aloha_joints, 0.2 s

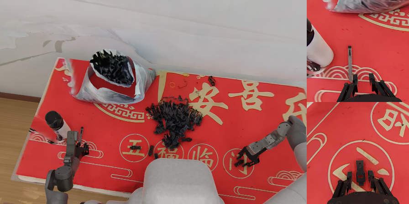R joints 70 53 -115 -52 37 -52 74, 311 -340 20, -37 55 -75, 83 55 -1, 33. L joints 50 33 -29 -125 -45 36 3, 326 405 77, 74 3 -67, 4 -100 -1, 24. Camera -38 57 1239, 46 3 -89, 6 -100 0
[0.874, 0.569, -0.498, -2.184, -0.778, 0.629, 0.046, 0.33, 1.222, 0.927, -2.015, -0.901, 0.649, -0.914, 1.299, 0.45]

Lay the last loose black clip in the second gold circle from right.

[0.874, 0.569, -0.498, -2.184, -0.778, 0.629, 0.046, 0.34, 1.251, 0.951, -2.014, -0.952, 0.648, -0.890, 1.310, 0.46]
